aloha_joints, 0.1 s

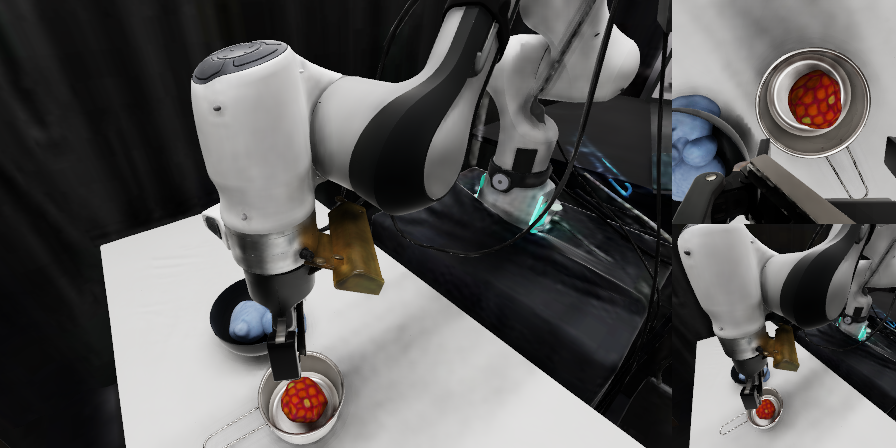R joints 12 28 -3 -106 1 134 38, 632 99 159, 0 0 -100, 49 87 0, 79. Camera 723 355 533, -44 -70 -56, -83 55 -3
[0.206, 0.483, -0.057, -1.852, 0.018, 2.344, 0.663, 0.94]

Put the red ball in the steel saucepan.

done
